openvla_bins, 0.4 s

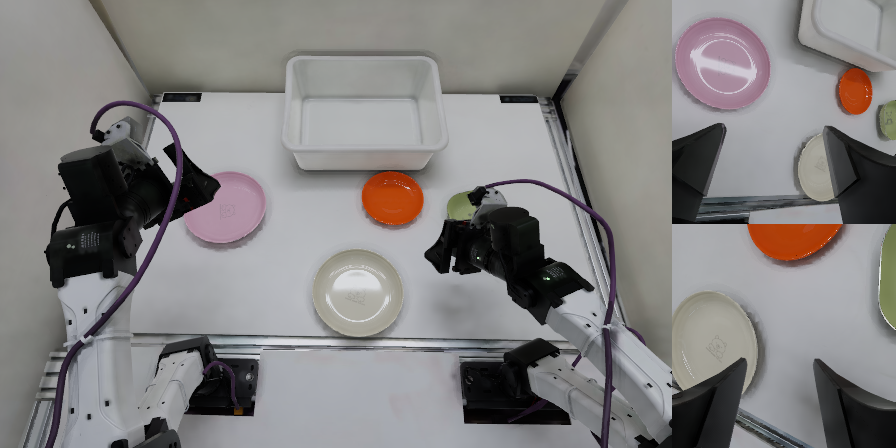R 216 54 817, -41 -28 87, 91 -7 41, 60. L -247 -56 692, 16 -47 87, 88 -33 -34, 87. Camera 877, 0 -46 -89

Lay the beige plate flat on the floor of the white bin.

96 142 148 123 110 113 172 120 129 128 121 122 121 254
